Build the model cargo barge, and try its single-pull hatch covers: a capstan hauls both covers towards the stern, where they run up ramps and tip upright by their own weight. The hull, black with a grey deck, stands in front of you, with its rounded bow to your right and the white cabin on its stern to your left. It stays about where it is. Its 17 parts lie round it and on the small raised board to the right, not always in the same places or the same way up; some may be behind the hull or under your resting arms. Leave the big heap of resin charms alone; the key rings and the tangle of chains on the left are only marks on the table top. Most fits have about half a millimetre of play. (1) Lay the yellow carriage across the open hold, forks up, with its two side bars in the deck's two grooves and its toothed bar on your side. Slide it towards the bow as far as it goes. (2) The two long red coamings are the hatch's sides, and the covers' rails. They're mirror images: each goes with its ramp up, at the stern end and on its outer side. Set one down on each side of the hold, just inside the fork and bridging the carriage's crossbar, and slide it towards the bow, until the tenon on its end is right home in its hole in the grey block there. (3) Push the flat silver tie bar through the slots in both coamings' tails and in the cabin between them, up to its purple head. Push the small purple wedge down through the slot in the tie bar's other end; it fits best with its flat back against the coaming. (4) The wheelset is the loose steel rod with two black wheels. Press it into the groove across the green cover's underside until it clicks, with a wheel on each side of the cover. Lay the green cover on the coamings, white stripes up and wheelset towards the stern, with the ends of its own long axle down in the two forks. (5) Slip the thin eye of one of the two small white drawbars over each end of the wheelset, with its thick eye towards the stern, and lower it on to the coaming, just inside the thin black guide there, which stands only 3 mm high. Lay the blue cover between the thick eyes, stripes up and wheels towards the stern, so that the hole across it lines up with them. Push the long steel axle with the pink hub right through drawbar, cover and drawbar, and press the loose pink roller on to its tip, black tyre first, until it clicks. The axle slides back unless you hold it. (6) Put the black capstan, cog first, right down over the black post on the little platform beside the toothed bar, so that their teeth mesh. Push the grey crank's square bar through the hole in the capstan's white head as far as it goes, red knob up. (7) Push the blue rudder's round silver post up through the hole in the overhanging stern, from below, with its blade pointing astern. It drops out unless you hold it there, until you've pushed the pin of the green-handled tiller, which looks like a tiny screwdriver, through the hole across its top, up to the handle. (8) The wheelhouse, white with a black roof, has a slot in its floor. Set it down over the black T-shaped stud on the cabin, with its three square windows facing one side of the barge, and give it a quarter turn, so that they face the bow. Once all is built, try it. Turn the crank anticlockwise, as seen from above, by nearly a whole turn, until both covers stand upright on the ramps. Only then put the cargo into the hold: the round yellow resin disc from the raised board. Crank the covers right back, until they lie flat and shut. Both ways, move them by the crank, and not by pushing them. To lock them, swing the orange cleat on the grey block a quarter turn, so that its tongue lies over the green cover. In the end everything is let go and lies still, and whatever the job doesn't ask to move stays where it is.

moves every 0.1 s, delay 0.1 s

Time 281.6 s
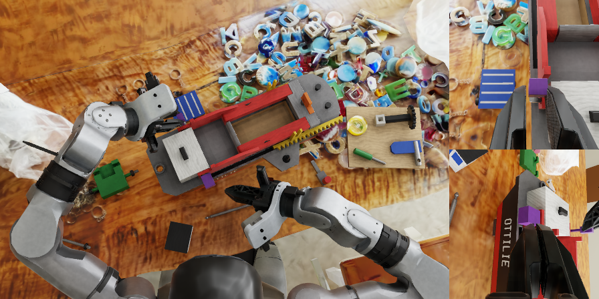C576 R502682274415548520469423556000e581660237 L483680309565571528539500408013e436646255

R499509496 L498508499498499502490
R499509496497499500500 L498508498498500502490
R500510496497500500500 L498508499498500502490
R500510497497500499500 L498508499497500502490
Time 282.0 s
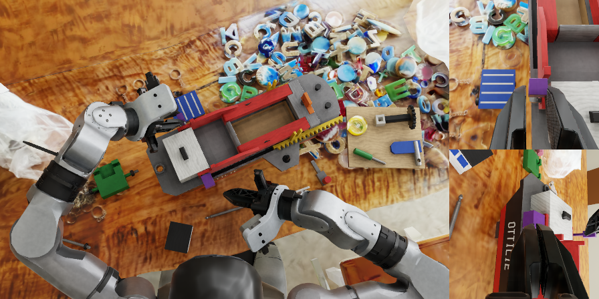C576 R502683273415548519468423555000e581660237 L483680309565571528539500408013e436646255

R500509497 L497508498497499502490
R500509497 L498508498497499502490
R500508496498499500500 L498508498498500502490
R500508497 L498508499498499502490
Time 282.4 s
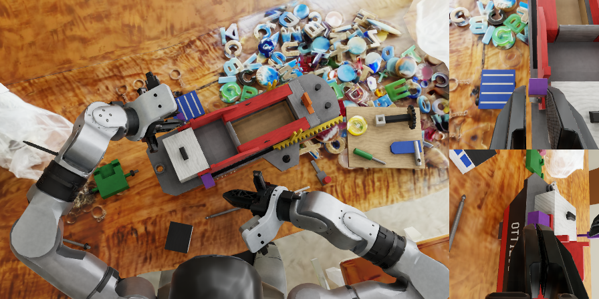C576 R502685272415549519468423555000e581661238 L483680309565571528539500408013e436646255

R498508498 L498508499498499502490
R497507499 L497508498497499502490
R497508500497501499500 L498508498497500502490
R498507501497501499500 L498508498497500502490
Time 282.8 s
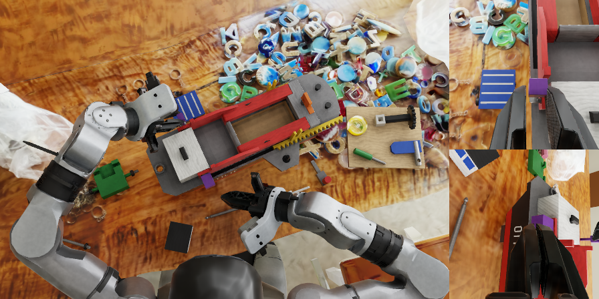C576 R501686272415549518468423555000e581662239 L483680309565571528539501408013e436646255

R498507501 L498508498498499502490
R499507501 L498508499498499502490
R500506500 L498508498497500502490
R501506500 L498507499497500502490
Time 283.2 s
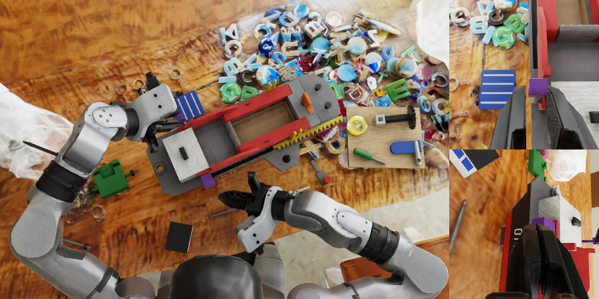C576 R499687272414549517467423555000e580663240 L483680309565571528539501408013e436646255

R501505500 L498508498497500502490
R501505499 L498508499498499502490
R501504499 L497508499498499502490
R501504500 L497508498497499502490
R501504500 L497508498497499502490
R501504500 L497508498497499502490
R501504499 L497508498497499502490
R501504499 L497508498497499502490
R501505499 L497508499497499502490
R501504500 L497508498497499502490
R501504499 L497508498497500502490
R501504499 L498508498497500502490
R501504499 L497508499498499502490
R500505501 L497508499498499502490
R498506502 L498508498497500502490
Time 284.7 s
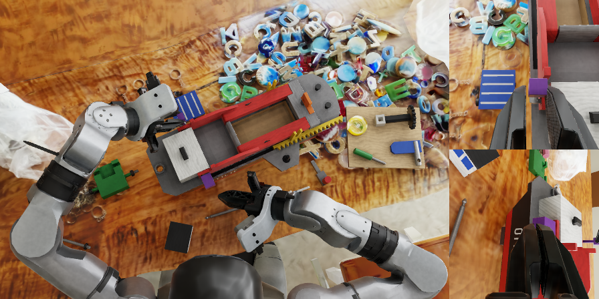C576 R499687272414549517467423555000e580664241 L483680309565571528539501408013e436646255

R497508503 L497508498497499502490
R497509504 L497508498497499502490
R497509504 L498508498498499502490
R497508504 L497508498497499502490
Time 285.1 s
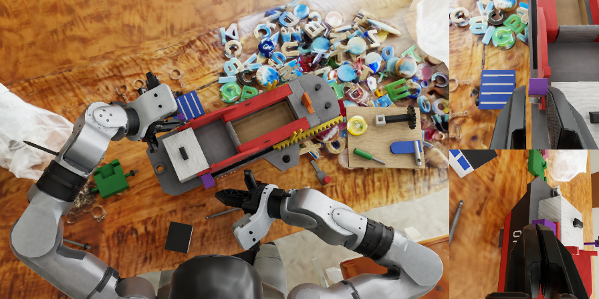C576 R497688273414549517467423555000e579666243 L483680309565571528539501408013e436646255

R499507503 L497508498497499502490
R499506503 L497507499497499502490
R499506503 L498506498497499502490
R498505503 L498505498497499502490
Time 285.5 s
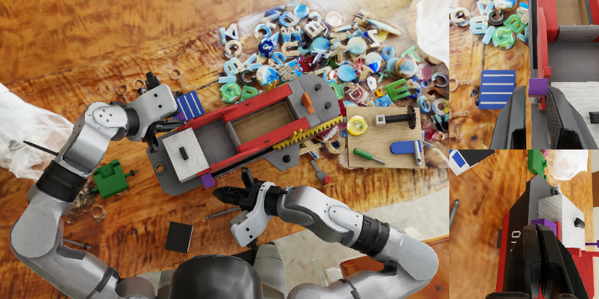C576 R496688275414549517467424556000e578667244 L483680309564571528539501408013e436646255

R498506503 L498505498497499501490
R498505502 L498504499497499501490
R499505503 L498503499497498501490
R500505504 L498501499497497501490
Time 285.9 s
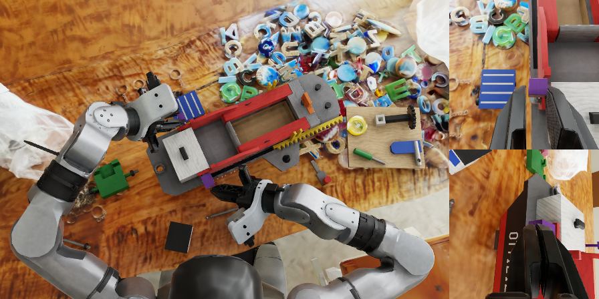C576 R496689276414549517467424556000e577668246 L483680309564572528540500408013e437645255

R500505504 L498501499498497501490
R499504502
R499504503
R500504504
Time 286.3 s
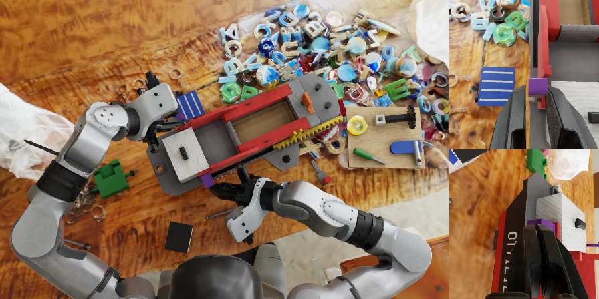C576 R495689276414549516467424556000e577668247 L483680309563572529542499409013e437645255

R501504504 L500501498
R501503503 L500501497
R501503503 L501501497
R501503502 L501501496
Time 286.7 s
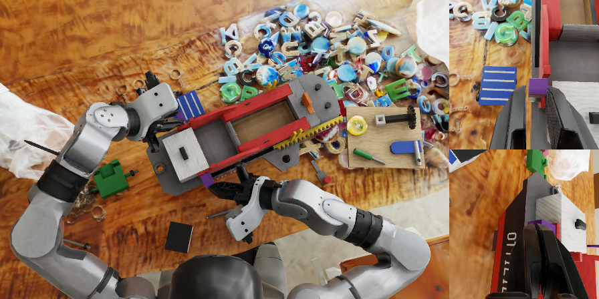C576 R495689276414549515466424556000e577669247 L483680309562573530543500410013e437645255

R501503502 L502501496
R501503502 L502501496
R501503502 L501501497
R501503502 L501501497
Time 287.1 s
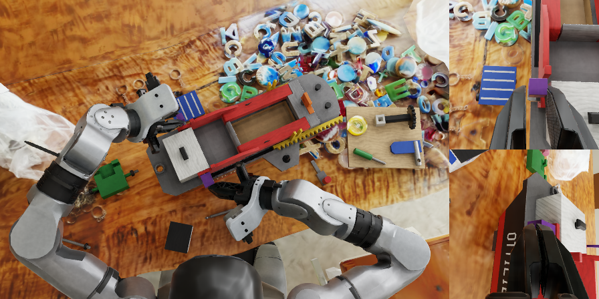C576 R495689276414549515466424556000e577669247 L483680309562573530543501410013e436645255

R501502502 L501501497
R501502502 L502501497
R501502502 L502501497
R501502502 L501500497
R501502502 L501500498
R501502502 L501501498
R501502502 L501500498
L501500498
L500500498
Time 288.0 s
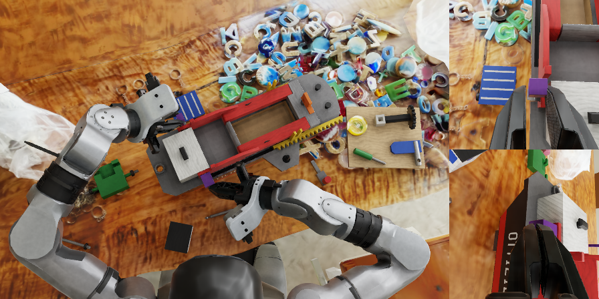C576 R495690277415550515466425556000e577669247 L483680309562573530543500410013e436645255

L501500498
L500499500
hold
L501501500
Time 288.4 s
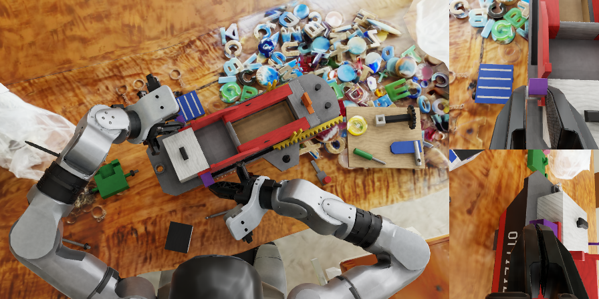C576 R495690277415550516467425556000e577669247 L483680308562573528543499410013e436645255

L501502500500502499490
L501503501
L501503501
L501502501
L501502501
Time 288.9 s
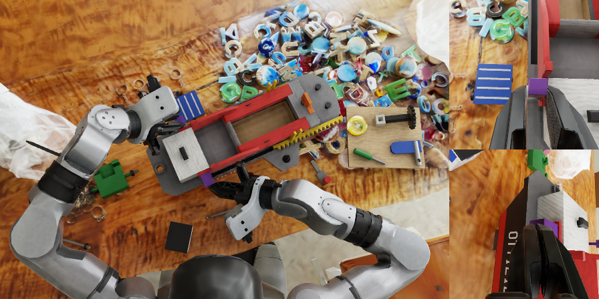C576 R495690277415550516467425557000e577669247 L483682308563573527542498409013e436646255

L502502501
L502502502
L502503501
L502502501
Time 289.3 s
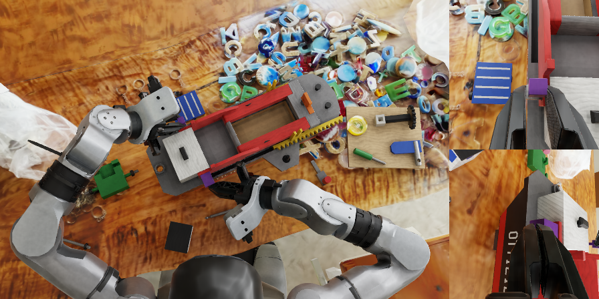C576 R495690277415550516467425557000e577669247 L483683308562574527542498409013e436646255

L502501501
L502501501
L502502501
L501503500
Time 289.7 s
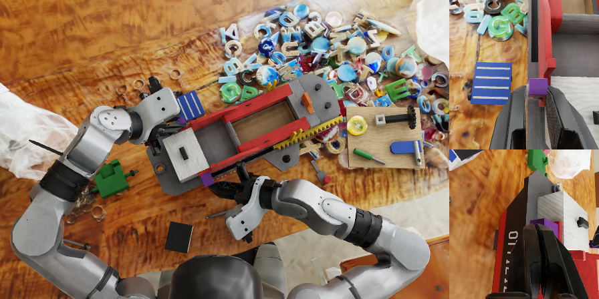C576 R495690277415550516467425557000e577669247 L483684308563573527542498409013e436646255

L501504500
L500505500
L500505500
L501505500
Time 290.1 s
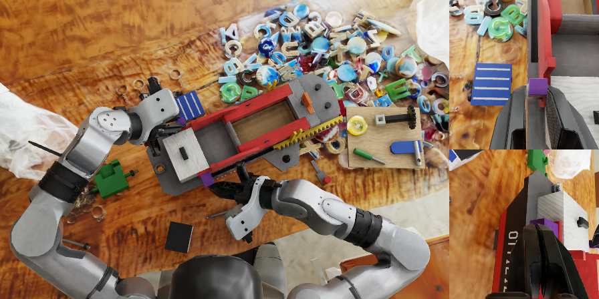C576 R495690277415550516467425557000e577669247 L483684308564572528541498409013e436647255

L501505500
L500505500
L500504500
L501504500
L501505500
L500504500
L500504500
L500505500
L501504500
L501504500
L500505500
R501500498 L500502500
R502499496 L500500500
R505497493 L500501500500500500514
R507493488 L500501500500500500506
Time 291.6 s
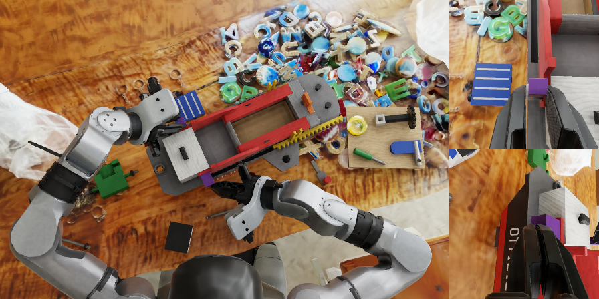C576 R497690278416551519467425557000e578668246 L483684308563572527541498409015e436647255

R505493487
R504492484499496502500 L501497501
R506492485498496502500 L500497502
R510491486498497502500 L500496502
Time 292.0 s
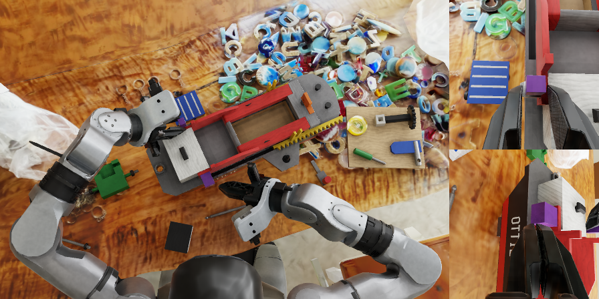C576 R501689277417551522469425558000e580664241 L483685307563573526541497409019e436647255

R509490485498497503500 L499495502
R506492487498497503500 L499495502
R506492489498497503500 L499494501
R508493490497498503500 L499492500
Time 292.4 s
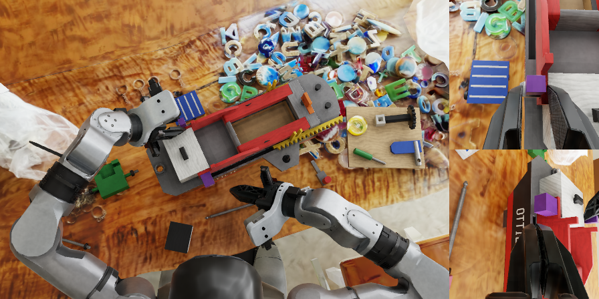C576 R505687274416550521470425559000e581659235 L483685307563573526541497409019e436647255

R511493491496499503500 L498490500
R511493492496500504500 L497489500
R511492492496500504500 L497488500
R509493493497499504500 L498489501
